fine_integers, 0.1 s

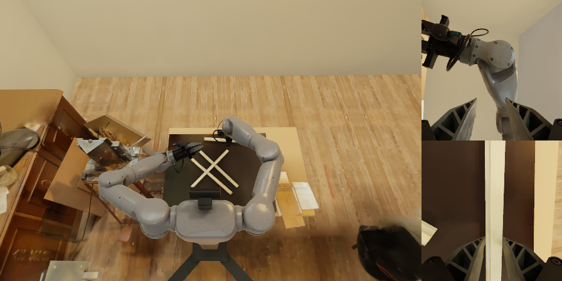R 554 -134 99, 20 -2 -98, 98 -9 20, 18. L 414 38 288, 29 -93 22, 6 25 97, 33. Camera -155 -25 1392, 48 1 -88, 0 -100 -1
55407,-13394,9854,22039,20132,1950,1760,41439,3824,28774,13185,2896,1394,3254

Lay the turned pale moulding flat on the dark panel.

53456,-10439,10861,24370,19142,522,0,41445,3818,28789,13198,2897,1396,3350
